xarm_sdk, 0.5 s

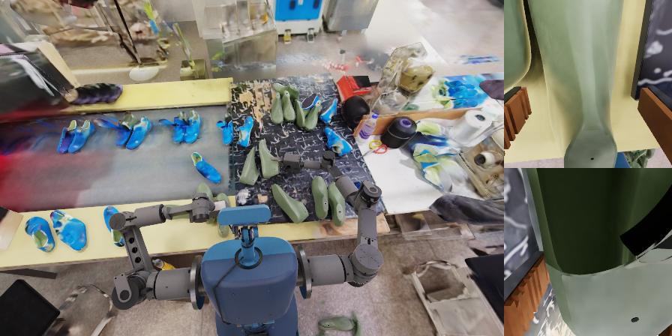R 604 -176 91, 36 91 -20, -9 25 96, 44. L 312 135 80, 10 -13 -99, 6 -99 14, 60. Camera -81 -20 1138, 53 -2 -85, -8 -100 -3
right.set_servo_cartesian([604.5, -175.9, 90.7, 101.8, 9.9, 160.7])
right.set_gripper_position(547)
left.set_servo_cartesian([311.9, 134.8, 80.2, 172.1, -5.2, 4.0])
left.set_gripper_position(750)

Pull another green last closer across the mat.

right.set_servo_cartesian([605.0, -176.4, 66.0, 101.7, 10.3, 161.0])
right.set_gripper_position(850)
left.set_servo_cartesian([312.5, 132.3, 60.7, 172.1, -5.1, 3.9])
left.set_gripper_position(244)
